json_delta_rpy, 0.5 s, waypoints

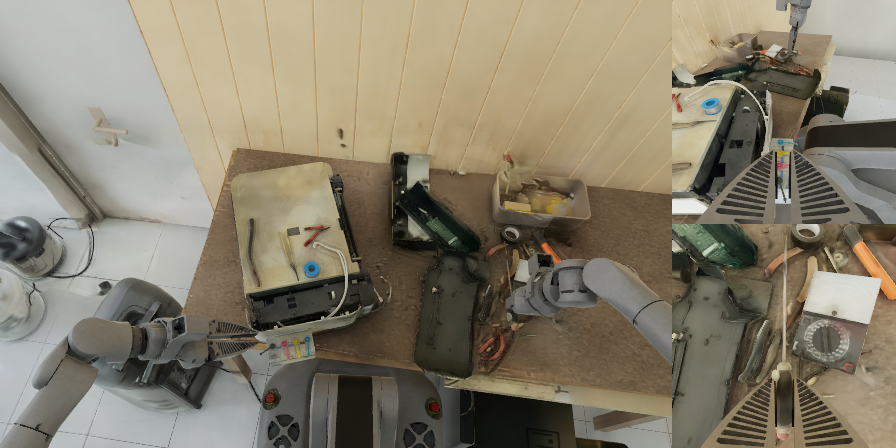R 492 -395 102, 20 0 -98, -3 -100 -1, 18. L 337 243 229, 25 -74 -62, -96 -28 -4, 14. Camera 40 49 1277, 50 2 -87, 6 -100 1

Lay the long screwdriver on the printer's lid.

{"right": {"position": {"x": 4.8, "y": 37.4, "z": 105.9}, "rotation": {"roll": -0.3, "pitch": -0.6, "yaw": -0.9}, "grip": 0.04}, "left": {"position": {"x": 0.0, "y": 0.2, "z": -0.1}, "rotation": {"roll": 0.6, "pitch": -0.1, "yaw": -0.5}}}
